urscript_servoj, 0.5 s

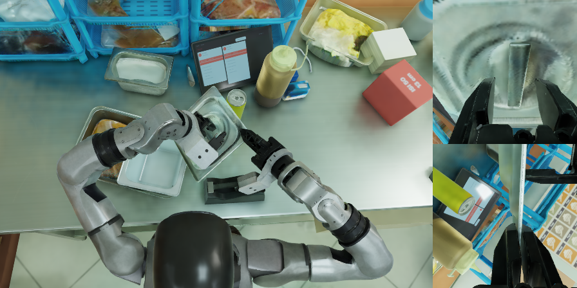R joints 10 -96 -54 -43 6 -3 41, 251 -99 245, 76 52 -39, 0 59 81, 2. L joints -111 52 -62 -6 -23 15 -77, 271 -21 194, 21 -47 -86, -48 71 -51, 35. Camera -5 5 862, 35 -7 -93, -1 -100 7
servoj([0.1743, -1.6840, -0.9406, -0.7527, 0.1011, -0.0600, 0.7160]) # right
rq_move(248) # right
servoj([-1.9455, 0.9097, -1.0856, -0.1111, -0.3958, 0.2574, -1.3412]) # left
rq_move(145) # left

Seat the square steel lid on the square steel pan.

servoj([0.1743, -1.6840, -0.9406, -0.7527, 0.1009, -0.0594, 0.7180]) # right
rq_move(255) # right
servoj([-1.9686, 0.9189, -1.1592, -0.1163, -0.4177, 0.2512, -1.2847]) # left
rq_move(147) # left
